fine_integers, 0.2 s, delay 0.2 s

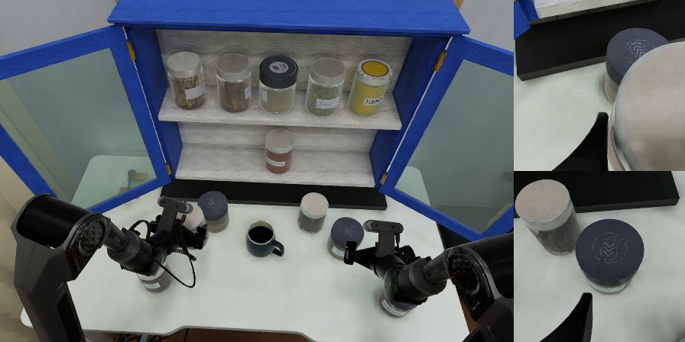R 303 -263 177, 69 -2 -72, -7 -100 -4, 99. L 355 190 171, 74 -23 -64, -29 -96 1, 80. Camera -90 4 965, 62 2 -79, 4 -100 0
30320,-26345,17692,-29047,1213,-11708,9936,35459,19044,17085,26971,-3895,12700,7990

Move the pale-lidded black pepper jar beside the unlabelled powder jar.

25584,-31276,19082,-30127,2175,-8748,9980,35918,16662,11026,26682,-5091,12332,5393
